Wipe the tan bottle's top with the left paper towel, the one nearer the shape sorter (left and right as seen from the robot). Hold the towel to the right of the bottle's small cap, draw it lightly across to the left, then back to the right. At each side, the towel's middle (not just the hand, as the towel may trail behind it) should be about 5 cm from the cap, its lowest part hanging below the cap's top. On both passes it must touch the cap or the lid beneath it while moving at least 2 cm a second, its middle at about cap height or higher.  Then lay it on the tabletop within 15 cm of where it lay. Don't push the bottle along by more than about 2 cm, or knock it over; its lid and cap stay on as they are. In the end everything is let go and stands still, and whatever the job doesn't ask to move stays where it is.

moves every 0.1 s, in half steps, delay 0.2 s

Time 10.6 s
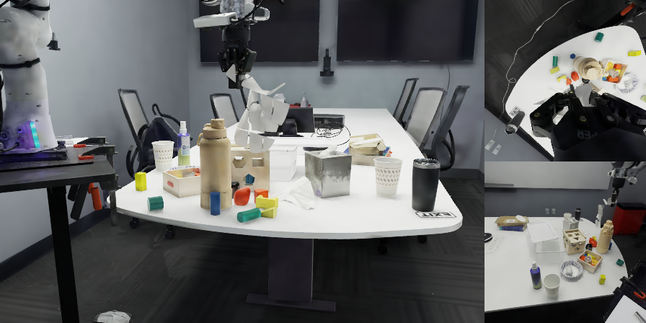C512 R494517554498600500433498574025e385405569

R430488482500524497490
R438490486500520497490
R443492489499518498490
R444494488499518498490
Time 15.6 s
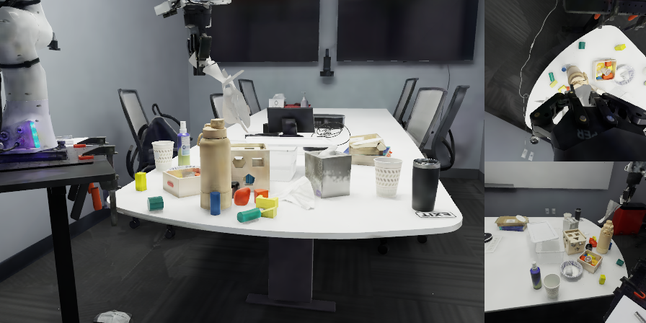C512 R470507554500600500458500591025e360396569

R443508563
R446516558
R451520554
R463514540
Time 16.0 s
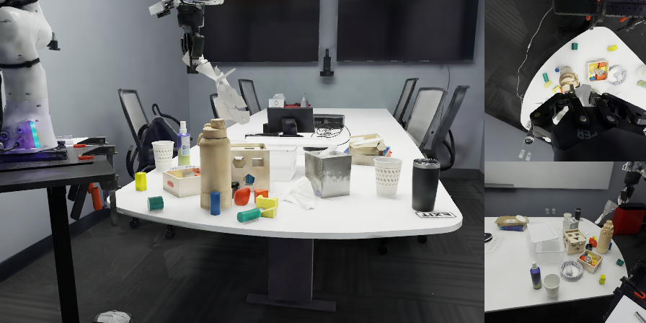C512 R464507563499600501458499591025e354395570

R468514533
R471514528
R471514528
R474514528
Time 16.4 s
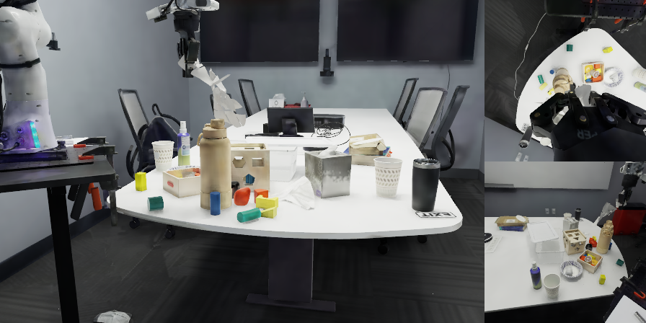C512 R460510569498600500458499591025e352395571

R474512525
R476508521
R478508520
R478508520
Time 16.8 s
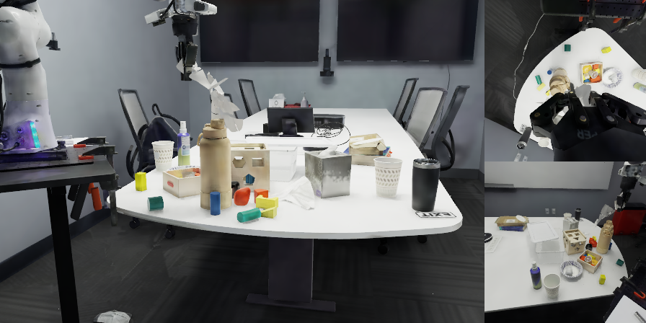C512 R459512572498600500458499591024e352395571

R478508520
R480506516
R481502512
R483500511
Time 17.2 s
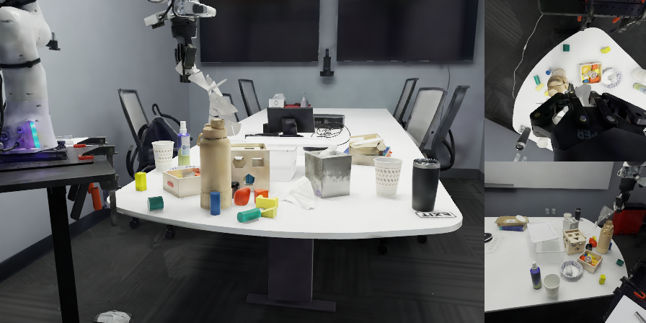C512 R458513574498600500458499591024e352395571

R483498508
R483500508
R483500508
R485500507
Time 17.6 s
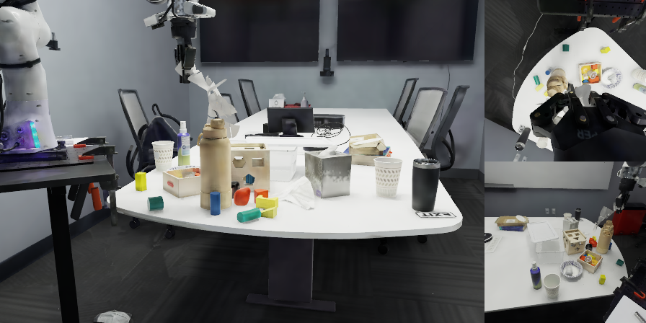C512 R458514575498600500458499591024e352395571

R489498506
R494498502
hold
hold
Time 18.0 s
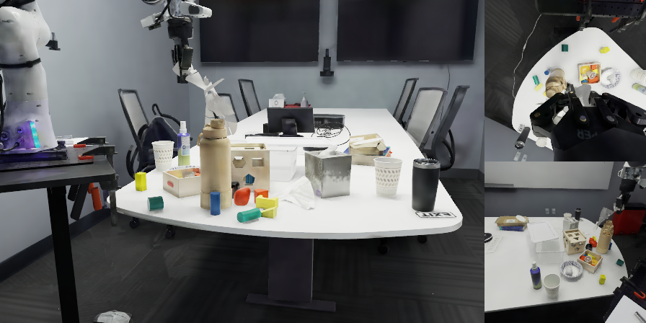C512 R456514576500600500458500591024e349394571

R503502498
R504502499
R503502500
R504502502
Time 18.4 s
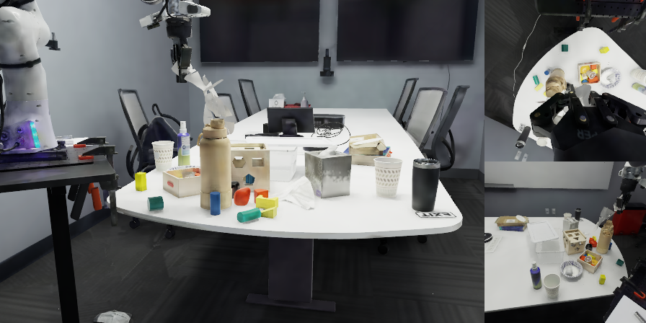C512 R455513575500600500458500591024e348394571

R504502502
R504502502
R503502500
R503502500
R501502507
R498502514
R491500527
R487500538
R483500539
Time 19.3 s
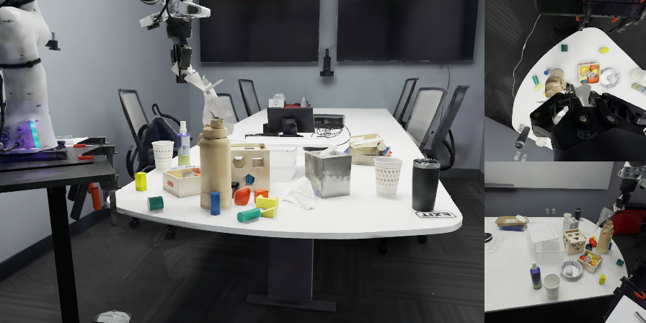C512 R455514576500600500458500591024e348394571

R480500536
R485496517
R493490501
R501482476
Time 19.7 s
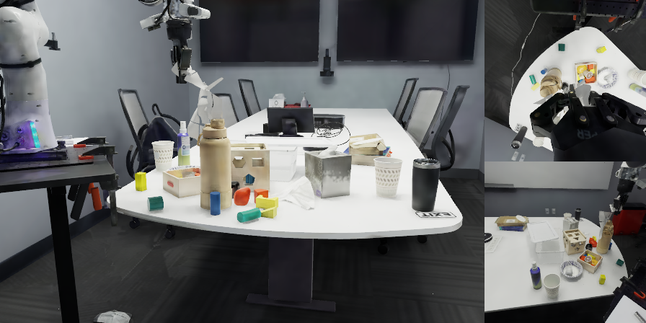C512 R454514581500600500457500590024e348394571

R512474457
R524466433
R531460417
R524466430
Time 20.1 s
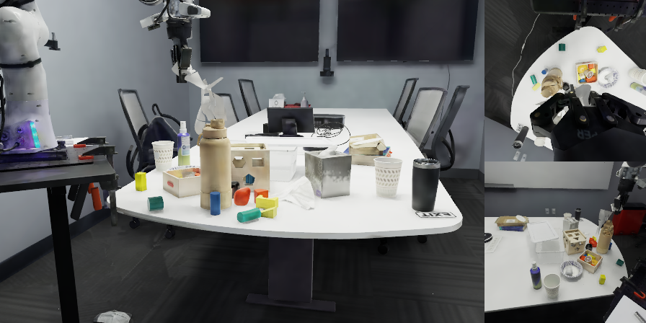C512 R455513579500600500459500591024e348394571

R524474427
R527480425499496506490
R528486429498496507490
R534494420498496507490
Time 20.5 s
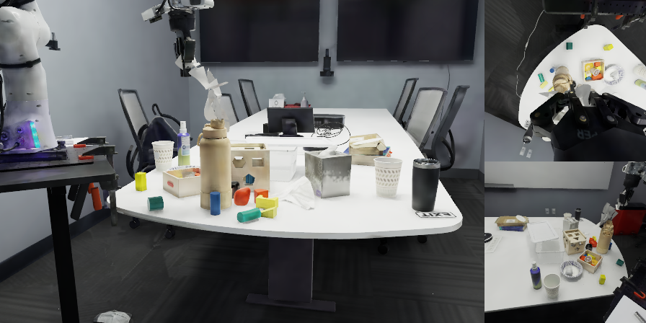C512 R460509568503600501460500591024e349394570

R537502415498496507490
R534506420498496507490
R532512421498496507490
R531514430499496506490
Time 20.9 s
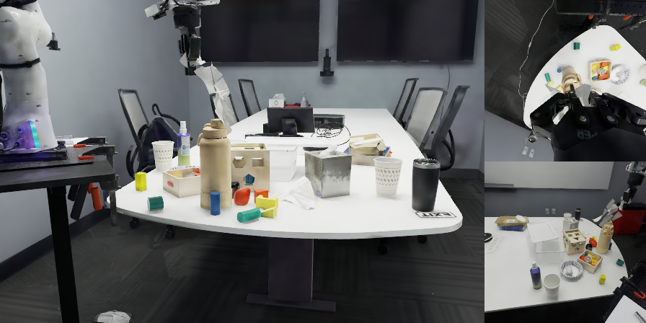C512 R464508557502600501459500591024e354395569

R529514436499496506490
R524510453
R521508463
R518506468
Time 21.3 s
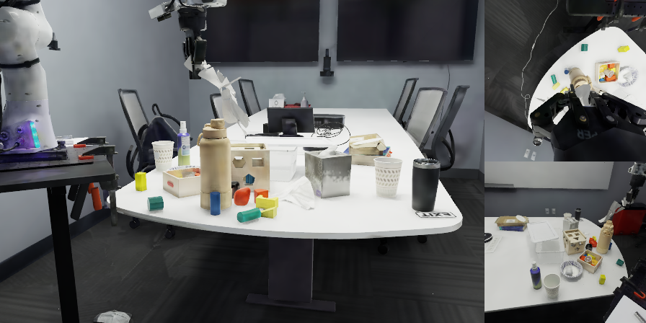C512 R468511547501600500459500591024e360396568

R518506471
R516504472
R514504476
R512502480
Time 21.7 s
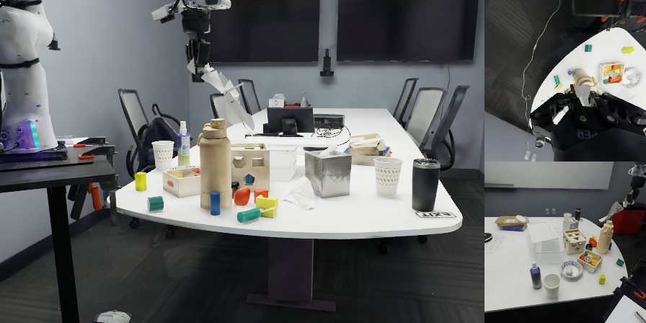C512 R470512543500600499459501591024e364397567

R514502482
R514502482
R514502482
R512502486
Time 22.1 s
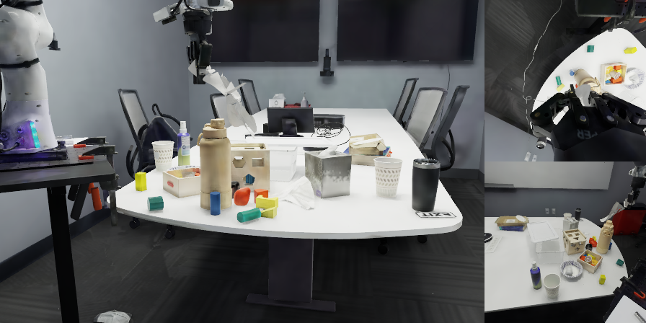C512 R471513540500600499459501591024e366397567

R510500490
R508498494
R508496497
R508496497
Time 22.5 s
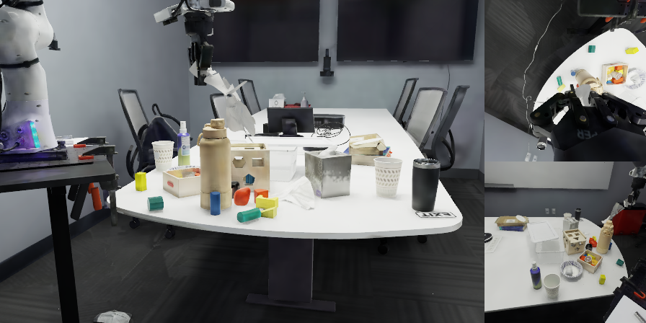C512 R472514539499600499459500591024e367398566

R505496496
hold
hold
R498500504
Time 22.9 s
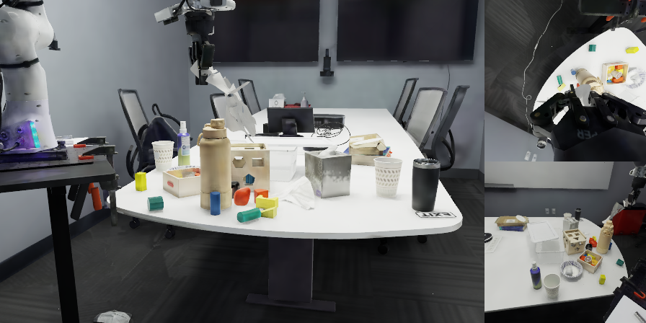C512 R473514538500600500458500591024e368398566

R497500505
R498500504
R497498502
hold
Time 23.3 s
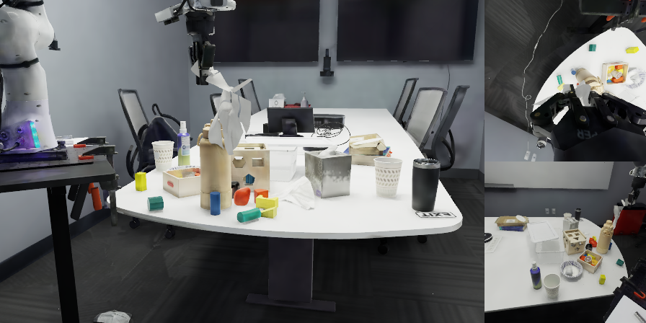C512 R473514538500600500458500591024e368398566

hold
hold
hold
hold
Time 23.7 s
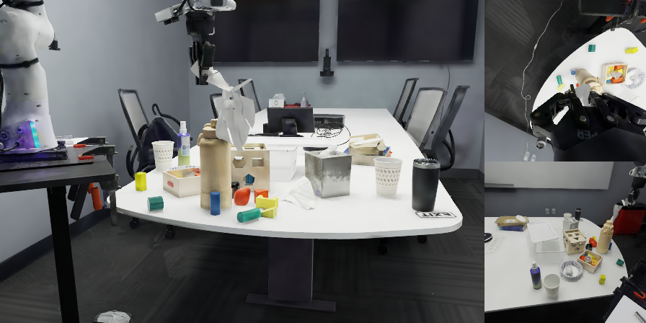C512 R473514538500600501458499591024e368398566

hold
hold
hold
hold
